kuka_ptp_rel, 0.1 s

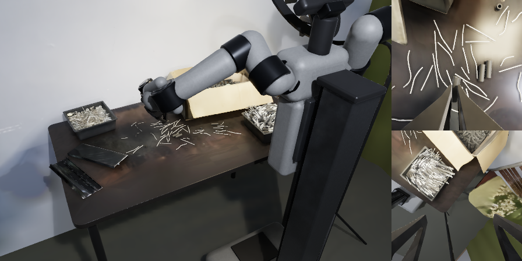R joints -114 86 -73 -130 71 82 -32, 281 -243 448, 31 1 -95, 64 -74 20, 89. L joints -30 61 -38 -91 8 13 -60, 475 279 72, 11 -42 -90, -97 -22 -1, 7. Camera -582 678 814, 72 -38 -58, -46 -89 0

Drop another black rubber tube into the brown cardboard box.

L: PTP_REL {A1 -0.13, A2 0.27, A3 0.07, A4 -0.13, A5 0.06, A6 0.03, A7 -0.07}
L: GRIP(3.3)
